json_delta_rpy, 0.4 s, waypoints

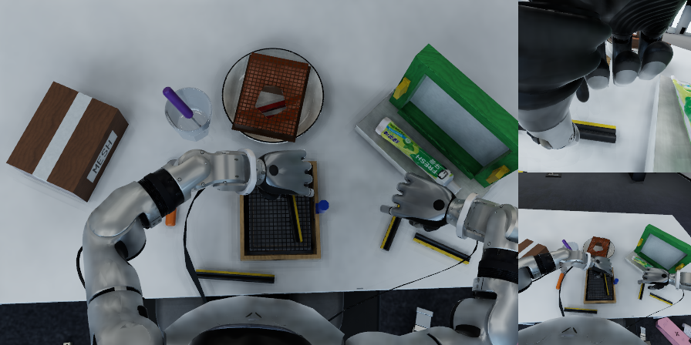R 239 -239 27, -6 10 -99, -39 -92 -7, 34, tips 5 -69 138, 4 -117 137, 13 -74 87, 27 -78 83, 40 -81 75. L 266 -50 33, -8 -8 -99, 14 -99 7, 18, tips -3 79 132, -5 111 131, 5 79 82, 19 82 79, 34 82 75. Camera 61 -6 947, 25 1 -97, 4 -100 0

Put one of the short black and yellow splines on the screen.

{"right": {"position": {"x": -0.6, "y": -1.5, "z": -22.6}, "rotation": {"roll": -0.5, "pitch": 0.3, "yaw": 0.4}, "grip": 0.25, "thumb": {"thumb_x": 1.6, "thumb_y": -4.7, "thumb_z": -1.7}, "index": {"index_x": 1.1, "index_y": 5.7, "index_z": -1.2}}, "left": {"position": {"x": -0.1, "y": 2.5, "z": 26.1}, "rotation": {"roll": 0.1, "pitch": -0.1, "yaw": 0.4}, "grip": 0.28}}
